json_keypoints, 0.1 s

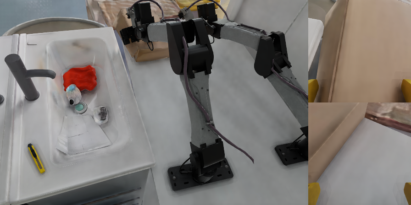R 670 69 40, 70 46 -55, 56 -83 2, 94. L 630 281 76, 81 3 -59, 16 -97 17, 94. Camera -169 448 670, 56 -21 -80, -23 -97 9
{"right": {"points": [585.9, 14.0, 106.3, 637.7, 116.0, 38.7, 701.5, 21.5, 41.2]}, "left": {"points": [533.6, 277.7, 147.4, 639.4, 225.9, 86.0, 621.1, 336.7, 66.8]}}

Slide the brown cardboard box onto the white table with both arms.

{"right": {"points": [578.5, 36.6, 98.2, 625.7, 141.6, 31.8, 692.8, 49.4, 31.7]}, "left": {"points": [532.9, 276.5, 149.8, 638.9, 224.5, 88.9, 621.2, 335.5, 69.9]}}
